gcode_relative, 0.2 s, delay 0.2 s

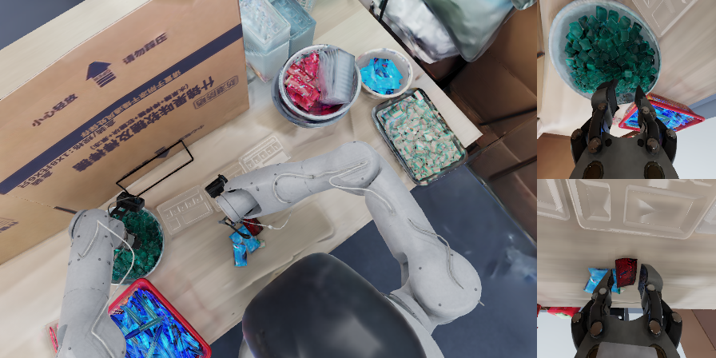R 408 -59 38, 2 0 -100, 8 -100 0, 44. L 519 251 121, 0 0 -100, -82 -57 0, 27. Camera 191 10 1306, 20 -15 -97, -59 -80 0

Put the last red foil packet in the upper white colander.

T1 G91 G1 X-0.2 Y0.1 Z-3.2 A0.1 B-0.2 C-0.1 S44.7
T2 G91 G1 X0.0 Y0.0 Z0.0 A0.0 B0.0 C0.0 S27.9
